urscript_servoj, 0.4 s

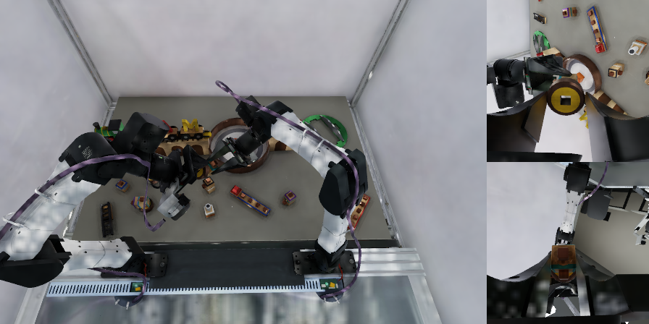R joints 36 103 98 -70 -58 92, 202 42 284, -41 77 -49, -79 -57 -23, 32. L joints -49 66 89 -76 23 105, 160 77 330, 9 -69 -72, -28 67 -69, 52. Camera -184 -23 902, 54 -2 -84, -2 -100 2
servoj([0.6354, 1.7981, 1.7093, -1.2208, -1.0151, 1.6090]) # right
rq_move(160) # right
servoj([-0.8468, 1.1485, 1.5604, -1.3240, 0.4053, 1.8384]) # left
rq_move(99) # left

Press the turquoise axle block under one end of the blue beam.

servoj([0.6356, 1.7961, 1.7065, -1.2170, -1.0137, 1.6080]) # right
rq_move(201) # right
servoj([-0.8258, 1.1831, 1.5526, -1.3154, 0.4204, 1.8521]) # left
rq_move(222) # left
